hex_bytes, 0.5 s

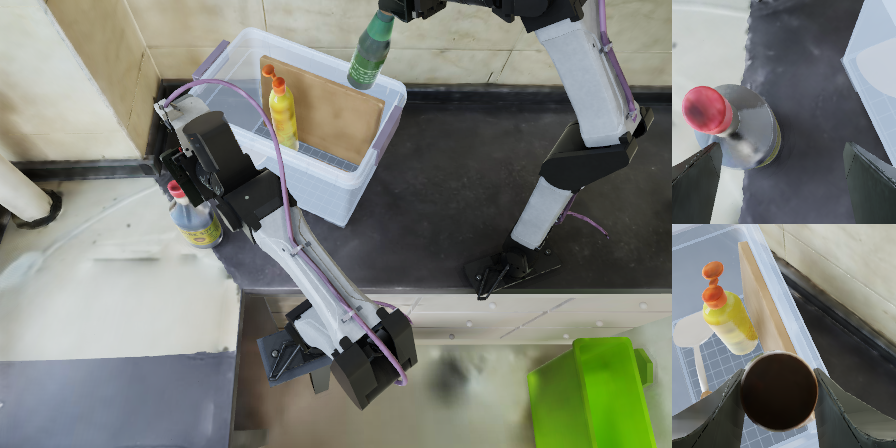R 97 438 606, -64 38 67, 74 6 67, 33. L -216 638 412, -58 50 64, 75 2 67, 63. Camera 895, 2 90 44, 100 -2 0

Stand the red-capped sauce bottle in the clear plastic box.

70D6B0A0F8B2760772FFF6976818428E77B0778496
